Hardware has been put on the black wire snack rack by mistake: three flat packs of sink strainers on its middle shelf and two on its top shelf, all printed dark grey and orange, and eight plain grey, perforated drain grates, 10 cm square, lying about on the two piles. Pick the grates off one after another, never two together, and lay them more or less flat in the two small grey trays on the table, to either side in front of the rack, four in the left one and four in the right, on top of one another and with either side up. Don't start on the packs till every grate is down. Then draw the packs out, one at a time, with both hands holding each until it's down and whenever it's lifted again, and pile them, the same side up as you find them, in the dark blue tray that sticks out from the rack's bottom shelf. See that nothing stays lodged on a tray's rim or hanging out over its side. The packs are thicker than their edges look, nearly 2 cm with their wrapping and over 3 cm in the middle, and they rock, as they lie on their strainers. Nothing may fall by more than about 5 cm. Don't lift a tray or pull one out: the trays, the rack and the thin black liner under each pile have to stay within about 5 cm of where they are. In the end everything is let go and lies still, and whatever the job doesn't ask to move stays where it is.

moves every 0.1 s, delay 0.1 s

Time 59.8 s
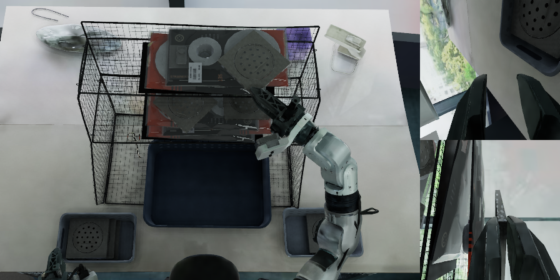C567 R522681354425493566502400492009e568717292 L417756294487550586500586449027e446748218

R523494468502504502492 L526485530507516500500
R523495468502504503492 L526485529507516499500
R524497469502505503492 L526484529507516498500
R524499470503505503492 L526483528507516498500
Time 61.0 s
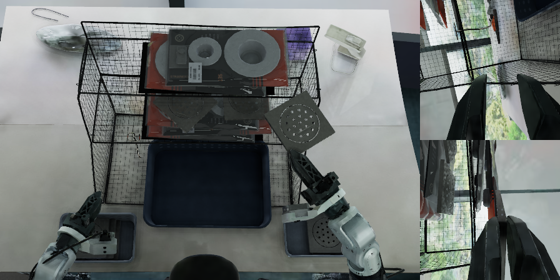C567 R539694329441486580506401487009e581735265 L442738322539529588481595477027e428746241

R497538492500508497492 L529477518505516496500
R497540492498508496492e492519471 L529476517505516496500
R499540491497508496492e491516469 L530476516505516495500
R499542491496507496492 L529475515505515495500
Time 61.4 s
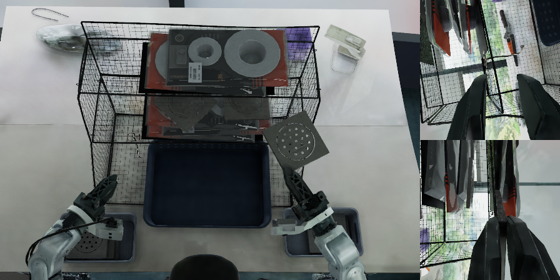C567 R538709325449489585502401488009e578745254 L453729330558521579481598488027e424741253

R502541489496507497492 L529475513504515495500
R503542487495507496492 L528474512503515495500
R507540485494507496492 L528475511503515495500
R508538483494506496492 L527476510502515495500
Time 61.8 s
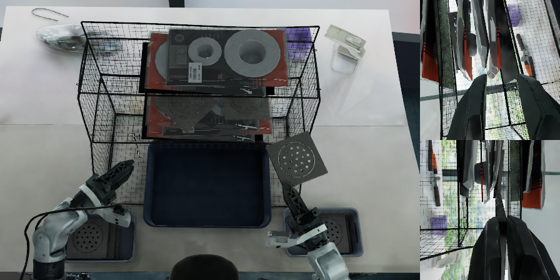C567 R541722321457494590499400493009e572749241 L464720335572514568485599496027e424736265

R512536481493506496492 L525479509502513496500
R515534479492507497492 L523480509501512496500
R519532479491507497492 L521483508501510497500
R521530478491507498492 L520483507502508498500
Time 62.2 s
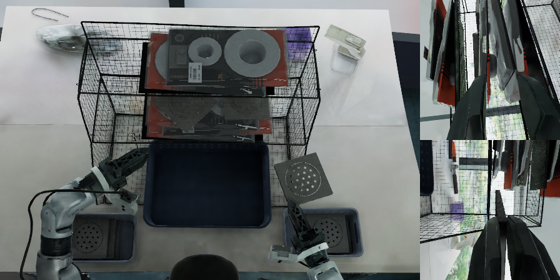C567 R547733315465503594496400501009e566749228 L472714339581510557489599499027e427734275

R522529477490507498492e479490471 L518486506502506498500
R523529476490508499492e479490474 L517486506502505498500
R524529476488508499492 L515488507502504499500
R524530476487508500492 L514489506503503500500
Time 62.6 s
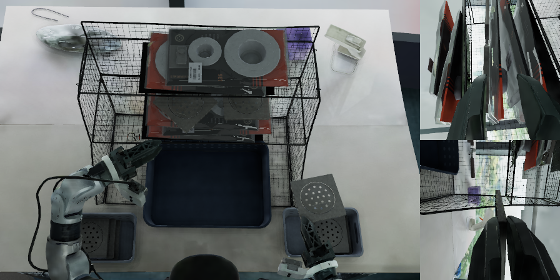C567 R555742307475513596495401512009e560746220 L478712342585508552491600499027e430733281

R523531478486509500492 L513490505503502500500
R522533479485510502492 L512490505503502500500
R517537483484509501492 L511490505503502499500
R512542486484509501492 L510490504503501499500
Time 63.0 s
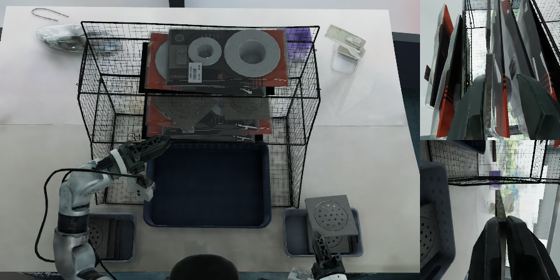C567 R562750302483525596497403524009e557743215 L482712344586509550490600499027e433733285

R505542492486507501492 L509490502503501499500
R501542495488506501492 L508488502503501499500
R498536498490503501492 L507488500504501499500
R498533498492502500492 L504488500504500499500
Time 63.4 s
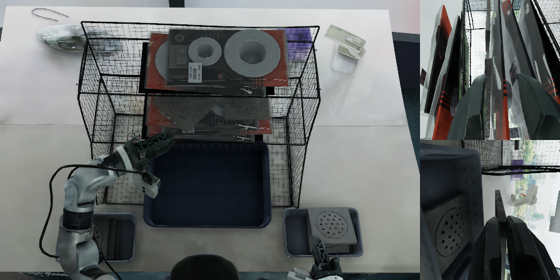C567 R564763302490536593501407536009e554745216 L484713346586509550491600499027e434733286

R498526497494501500492 L502488499504500499500
R498521496495501500492 L502489498503501500500
R497514494488500501518 L502489498503501499500
R497509493481500501518 L502489498503501499500
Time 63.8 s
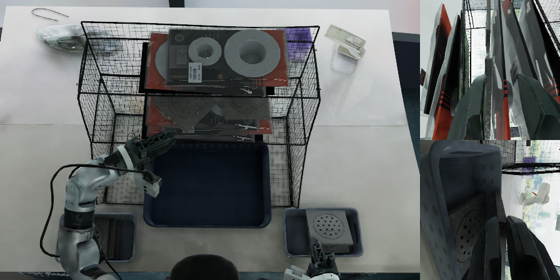C567 R564770303491541591500409541012e555747218 L484712346586509550490600500027e435733287

R497505491476500501513 L502490498
R498503490475501501500 L501492498
R500495483482501501500 L501495499
R500489478489501502500 L500497499
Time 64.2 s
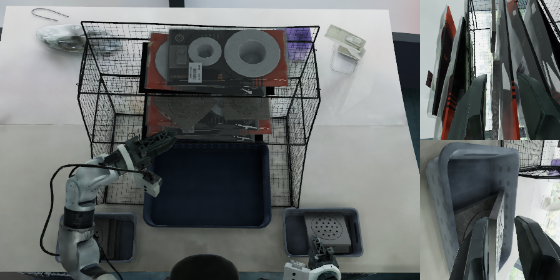C567 R564769302491562578499421562025e560745219 L485710346586507550491600501027e435732287

R500492479494501501500
R499490486499499501500
R500490490503498500500
R499490491504497501500e493494492
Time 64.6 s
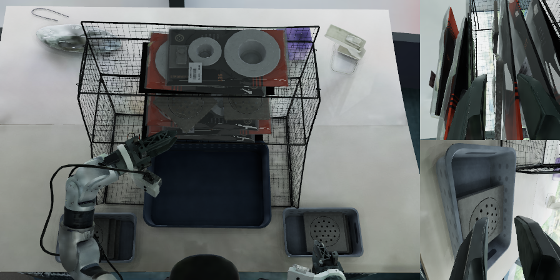C567 R564763298490561579499421561025e560742217 L485710345587507550491600502027e435732287

R500493491503498501500
R500496492501498500500
R500497493501498500500
R500498493501499501500
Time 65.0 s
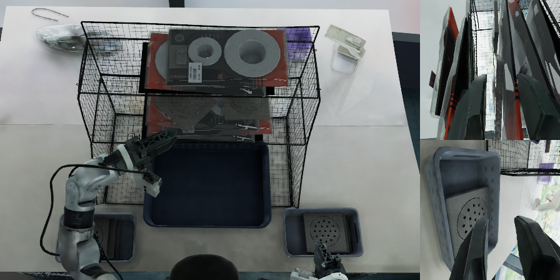C567 R564759298487555583497416555025e559741215 L485710345587507550491600502027e435732287

R500498494501499501500
R500497494501499501500
R501500494
R501504493
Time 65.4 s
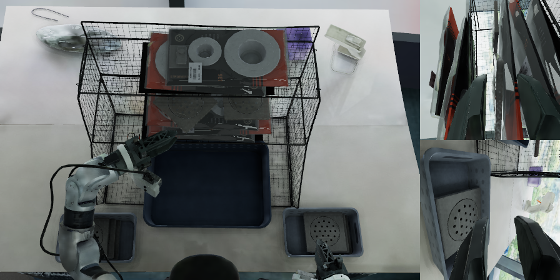C567 R564756298485550585496413550025e559741215 L485710345587507550491600502027e435732287

R501506493496500500500
R500507493496501500500
R501507493496501500500
R501507493496501501500
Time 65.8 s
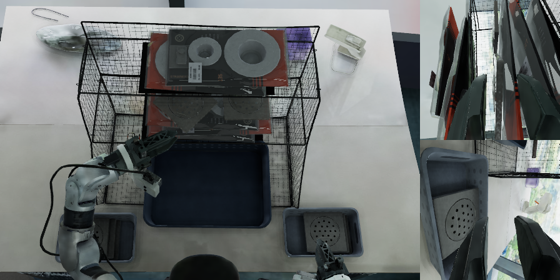C567 R565756297485550585496414550025e559740215 L485710345587507550491600502027e435732287

R500505495497500500500
R499503497
R499502499
hold
